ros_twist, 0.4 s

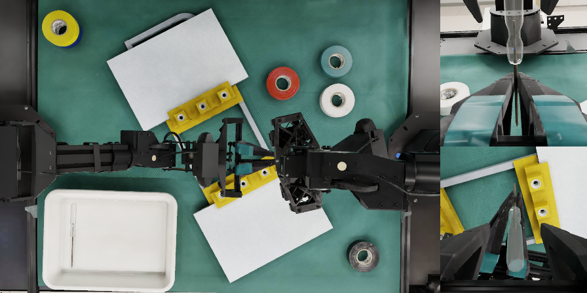R -2 -107 218, 0 0 -100, -97 -22 0, 38. L -2 -103 153, -1 -100 0, -100 1 -1, 3. Camera 33 20 884, -2 -2 -100, 2 -100 2

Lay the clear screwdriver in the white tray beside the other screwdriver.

right_twist: {linear: {x: 0.001, y: -0.019, z: 0.047}, angular: {x: 0.00, y: 0.00, z: 0.00}}
right_gripper: {position: 0.040}
left_twist: {linear: {x: 0.000, y: 0.000, z: 0.000}, angular: {x: 0.00, y: 0.00, z: 0.00}}
left_gripper: {position: 0.000}
